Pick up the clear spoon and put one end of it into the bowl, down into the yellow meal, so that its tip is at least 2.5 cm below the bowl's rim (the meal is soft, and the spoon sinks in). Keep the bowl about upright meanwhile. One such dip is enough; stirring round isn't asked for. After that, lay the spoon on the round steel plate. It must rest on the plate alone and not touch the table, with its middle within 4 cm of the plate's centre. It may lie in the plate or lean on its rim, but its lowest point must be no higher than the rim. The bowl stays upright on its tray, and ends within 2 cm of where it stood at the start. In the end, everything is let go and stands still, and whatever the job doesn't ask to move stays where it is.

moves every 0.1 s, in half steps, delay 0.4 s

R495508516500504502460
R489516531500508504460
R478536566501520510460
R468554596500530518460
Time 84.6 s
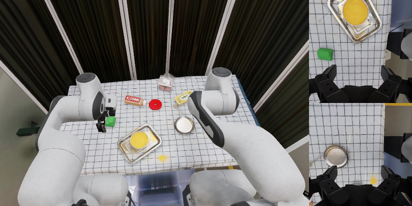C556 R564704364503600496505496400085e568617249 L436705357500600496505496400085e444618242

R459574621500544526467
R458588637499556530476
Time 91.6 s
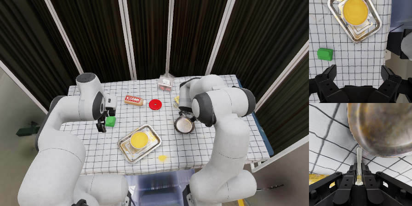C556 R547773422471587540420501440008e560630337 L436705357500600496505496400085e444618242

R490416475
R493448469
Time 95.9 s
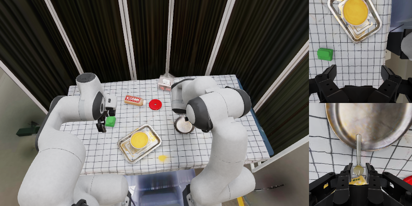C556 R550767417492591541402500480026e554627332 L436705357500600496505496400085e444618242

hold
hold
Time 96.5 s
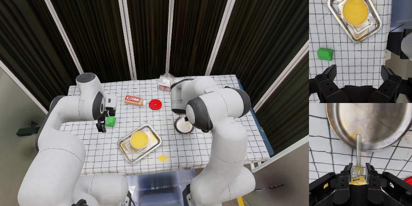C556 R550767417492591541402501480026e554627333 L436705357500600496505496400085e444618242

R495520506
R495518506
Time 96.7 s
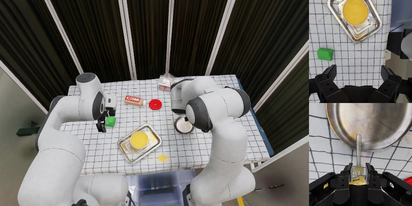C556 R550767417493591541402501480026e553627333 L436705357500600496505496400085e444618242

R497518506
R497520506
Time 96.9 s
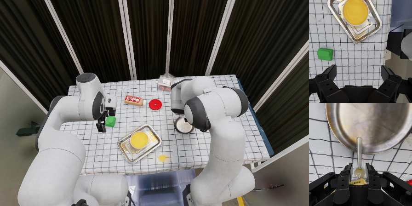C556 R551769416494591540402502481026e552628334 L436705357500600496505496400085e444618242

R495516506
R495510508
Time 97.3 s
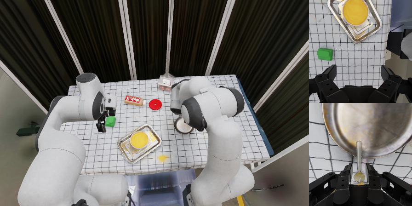C556 R551772416494592540402502481026e550630335 L436705357500600496505496400085e444618242

R495498506503500506500
R495498506503498506500
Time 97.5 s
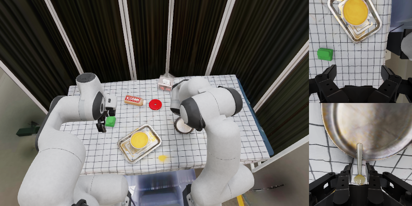C556 R551773416494592539402502481026e549631336 L436705357500600496505496400085e444618242

R495498506503498506500
R495498506503498506500
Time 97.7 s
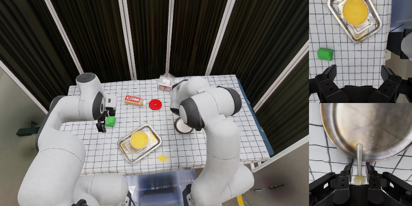C556 R551774416495592539402502481026e549631336 L436705357500600496505496400085e444618242

R495498506
R496498504
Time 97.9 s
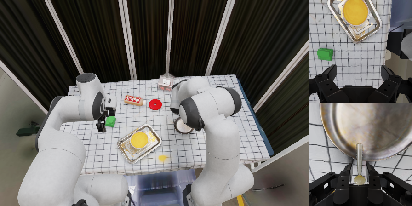C556 R551774417494592540402502481026e549631336 L436705357500600496505496400085e444618242

R496498504
R496498504
R496498504
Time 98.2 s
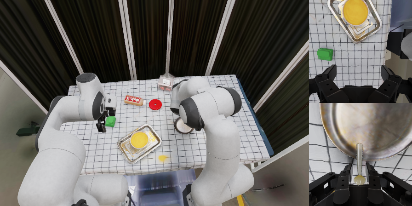C556 R551774417494592540402502481026e549631336 L436705357500600496505496400085e444618242

R496498504
R498496502502500502474
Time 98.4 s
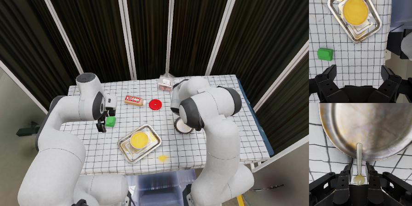C556 R551774417493591540402501481026e549631336 L436705357500600496505496400085e444618242

R498494502502500502474
R498494500502500502477
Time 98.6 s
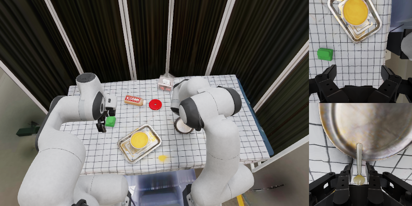C556 R551774417493591540402501481026e548631336 L436705357500600496505496400085e444618242

R500492498500500502486
R498492498500500502492
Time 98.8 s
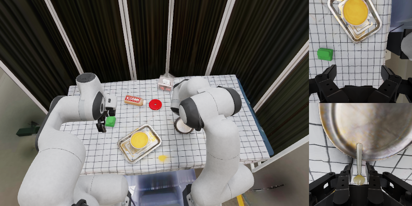C556 R551774417493591540402501481025e548631336 L436705357500600496505496400085e444618242

R498492498500500502492
R498492498500500502492
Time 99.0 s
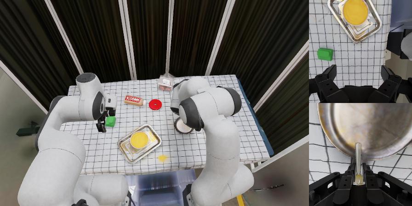C556 R551774417493591540402501481011e548631336 L436705357500600496505496400085e444618242

R498492498
R498492498
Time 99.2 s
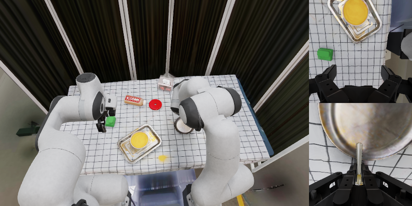C556 R551774417493591540402501481008e548631336 L436705357500600496505496400085e444618242

R498492498
R500492496
R502494496
R503496494
R501496494
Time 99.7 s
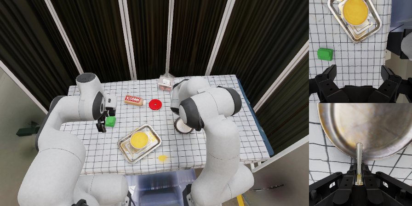C556 R550773417493591540402501480008e549631336 L436705357500600496505496400085e444618242

R501496494
R501496494
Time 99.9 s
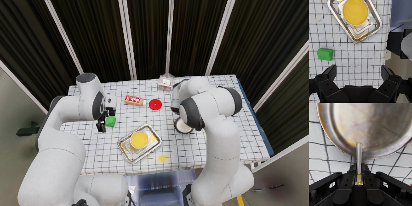C556 R550773417492591540402500480008e549631336 L436705357500600496505496400085e444618242

R501496494
R503496494
R503496494
R503496494
R501496494
R501498492
R501498492
R501498492
R501498492
R501498492
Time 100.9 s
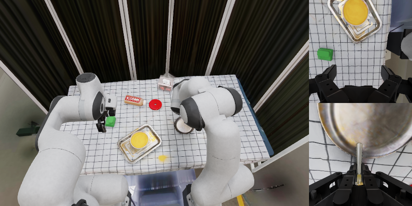C556 R550773417492591541402500481008e549631336 L436705357500600496505496400085e444618242

R501498492
R501498492
R501498494
R500498496
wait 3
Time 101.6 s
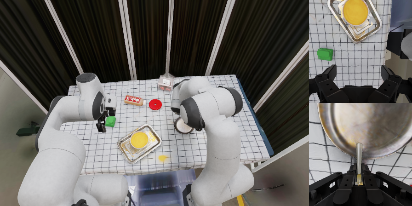C556 R550773417492591540402500481008e549631336 L436705357500600496505496400085e444618242

R499480492
R499462486
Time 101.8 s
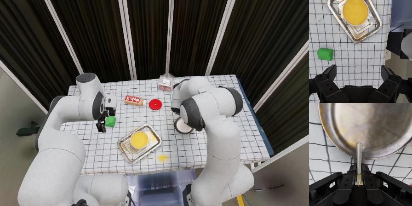C556 R550773417492591540402500481008e549631335 L436705357500600496505496400085e444618242

R498426474
R499402466
R499410468
R499412464
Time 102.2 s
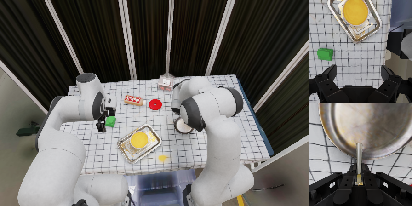C556 R550772416492591540402500481008e550630335 L436705357500600496505496400085e444618242

R501438466
R497438464
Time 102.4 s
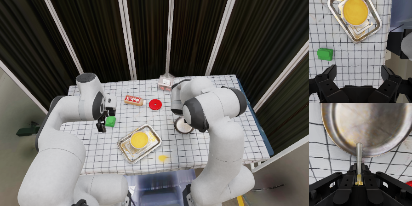C556 R550768415492591540402500480008e552627332 L436705357500600496505496400085e444618242

R493456465
R492470473
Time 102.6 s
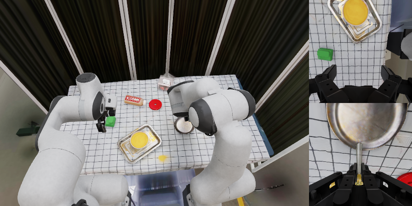C556 R549761414492591541402500480008e555623327 L436705357500600496505496400085e444618242

R492484479
R497494488
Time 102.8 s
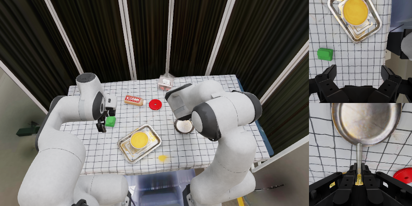C556 R550756413492591541402501480008e556619321 L436705357500600496505496400085e444618242

R498500496
hold
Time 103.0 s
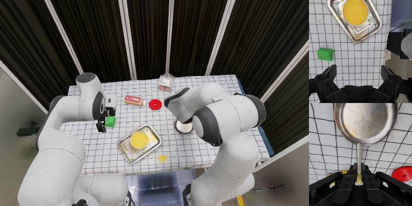C556 R549753411493591541402501481008e556617316 L436705357500600496505496400085e444618242

hold
hold
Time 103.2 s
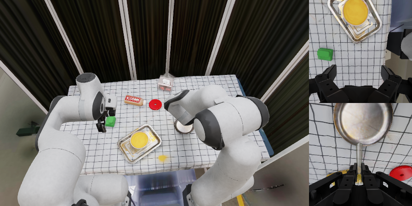C556 R549751410493591541402501481008e556616314 L436705357500600496505496400085e444618242

hold
hold
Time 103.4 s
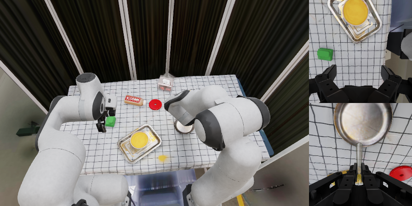C556 R549751409493591541402501481008e556616313 L436705357500600496505496400085e444618242

hold
hold
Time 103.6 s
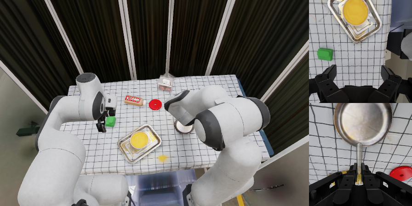C556 R549751409493591541402501481008e556616313 L436705357500600496505496400085e444618242

hold
hold
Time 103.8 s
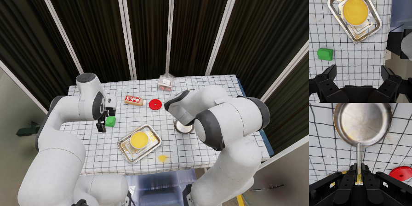C556 R549751409492591540402500481008e556616313 L436705357500600496505496400085e444618242

hold
hold
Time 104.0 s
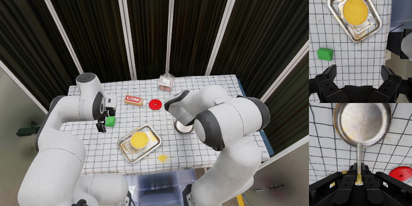C556 R549751409492591540402500481008e556616313 L436705357500600496505496400085e444618242

hold
hold
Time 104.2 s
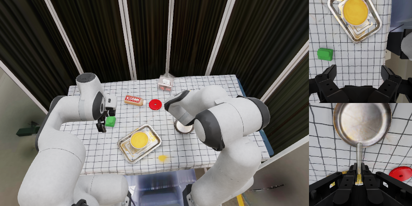C556 R549751409492591540402500481008e556616313 L436705357500600496505496400085e444618242

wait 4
R489496489
R476490478496500500492
R448482451488500497492
R423474421480500496492
R395468390468502495492e574468412
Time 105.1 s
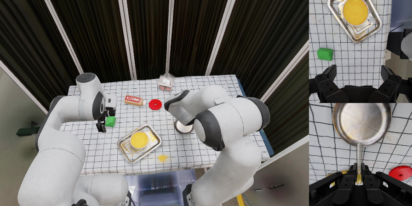C556 R548751409492591540402500481008e556616313 L436705357500600496505496400085e444618242

R373464362458502494492e582468407
R359460341449504490492e576472408
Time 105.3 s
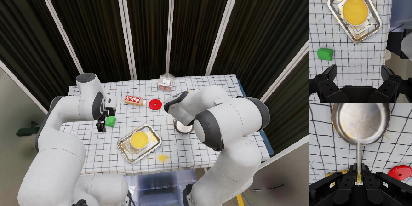C556 R547751410492591540402500480008e556616312 L436705357500600496505496400085e444618242

R352456331443504487492e559476419
R352452336443504485492e535484439
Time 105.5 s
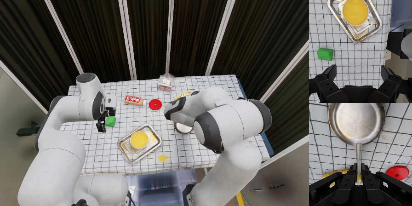C556 R544749409493592537402501479008e556615310 L436705357500600496505496400085e444618242

R358450361447504487492
R369458386453502490492
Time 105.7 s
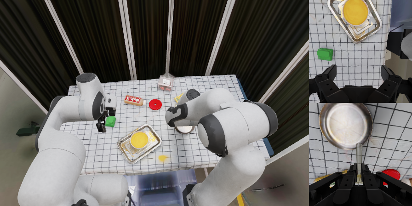C556 R536749403493595529402499478008e559613306 L436705357500600496505496400085e444618242

R374470399453502490492
R374476403455502492492
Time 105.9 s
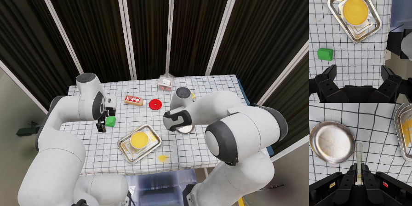C556 R526747390496599514402499479008e562611301 L436705357500600496505496400085e444618242

R370482404457500492492
R364496406462500493492
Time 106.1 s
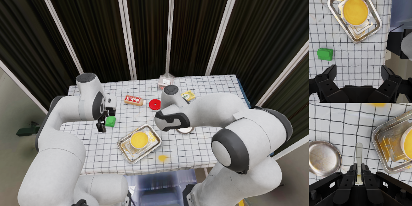C556 R515743379500600500402500480008e564611297 L436705357500600496505496400085e444618242

R360506407468500493492
R374544429478500494492
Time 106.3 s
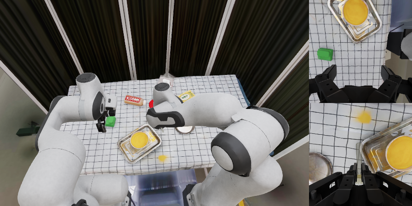C556 R507740370502599488402500480008e562611297 L436705357500600496505496400085e444618242

R390578450488500497492
R424596479492500497492
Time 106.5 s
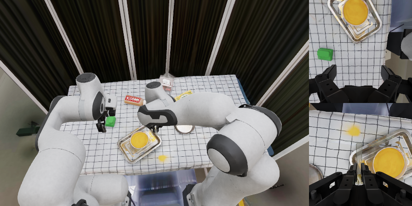C556 R498737362504597477402499481008e559611297 L436705357500600496505496400085e444618242

R451602504
R466586517
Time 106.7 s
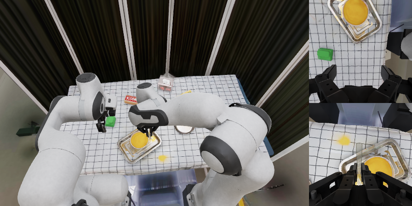C556 R491736357505596471402499480008e555612298 L436705357500600496505496400085e444618242

R474568522
R474548518501500506492
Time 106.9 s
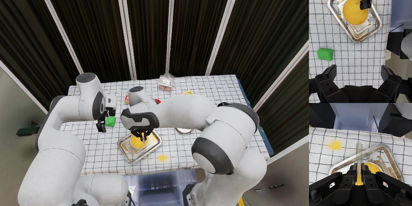C556 R482741350507594467402500480008e547614300 L436705357500600496505496400085e444618242

R477536516501500508492
R477524512501498508492
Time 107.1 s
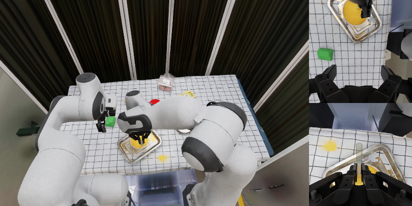C556 R480747350509594466402502481008e541616302 L436705357500600496505496400085e444618242

R479518510501498508492
R479516508499498508492
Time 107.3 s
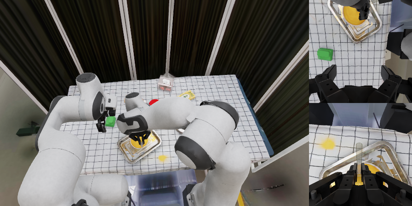C556 R480752351510593466402503481008e538618304 L436705357500600496505496400085e444618242

R481514506499498508492
R481514506499498508492
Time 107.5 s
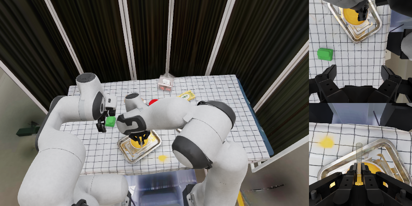C556 R479754351510594466402504481008e536618304 L436705357500600496505496400085e444618242

R483514507499498508492
R483514507499498508492
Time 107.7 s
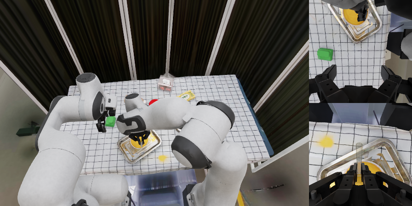C556 R479754352510594466402503481008e536619305 L436705357500600496505496400085e444618242

R483514507499498508492
R481514506499500508492
R482514504499500508492
R486514505
R486512503
R486512503
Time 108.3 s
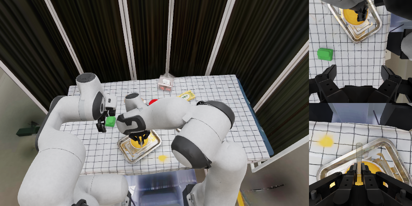C556 R479754352509594466402503481008e536619305 L436705357500600496505496400085e444618242

R486510503
R486510503
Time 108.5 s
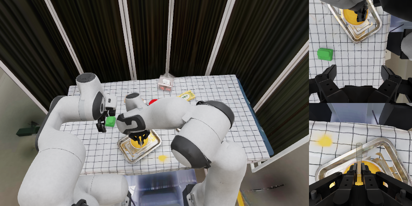C556 R479754352508594466402502481008e535619305 L436705357500600496505496400085e444618242

R488510503
R488510503
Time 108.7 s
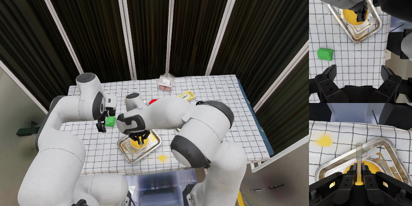C556 R479754352508594466402502481008e535619305 L436705357500600496505496400085e444618242

R488510503
R488510503
R488510503
R490510503
R494506501
R496504502
hold
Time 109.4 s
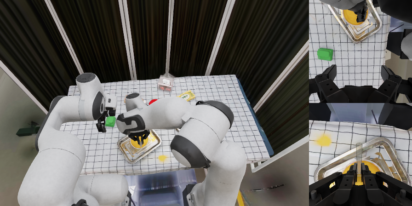C556 R478755352507594466402501481008e535619305 L436705357500600496505496400085e444618242

hold
hold
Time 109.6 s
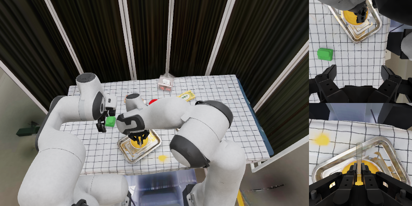C556 R477755352507594466402500481008e535619305 L436705357500600496505496400085e444618242

R498480496
R501462492
